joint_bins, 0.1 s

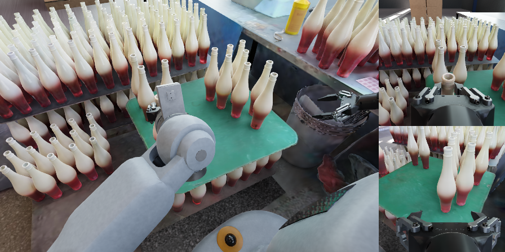R joints -144 49 112 123 58 -30 -47, 304 -444 207, 75 32 -58, 39 -92 0, 102. L joints -7 -44 32 -130 -116 27 -75, 537 49 305, 86 -26 -44, -28 -96 1, 28. Camera 107 237 705, 56 -38 -74, -56 -83 0

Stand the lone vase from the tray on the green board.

128 128 128 128 128 128 128 255 130 128 130 128 135 128 132 0
